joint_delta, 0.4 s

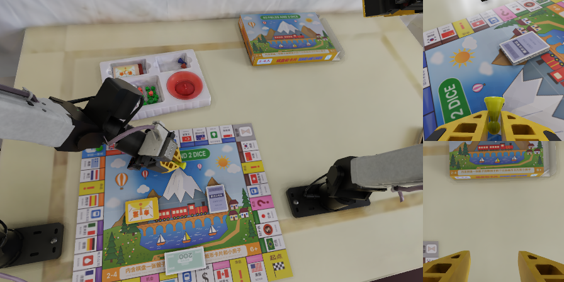R joints -13 78 97 -83 -5 -12, 279 -400 301, 46 -1 -89, -1 -100 1, 37. L joints -50 101 38 9 51 51, 124 7 44, -35 -79 -51, -89 44 -7, 8. Camera -78 6 558, 43 -16 -89, -16 -98 10

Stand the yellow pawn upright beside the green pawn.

R500500500500500500499 L499496503501498500495
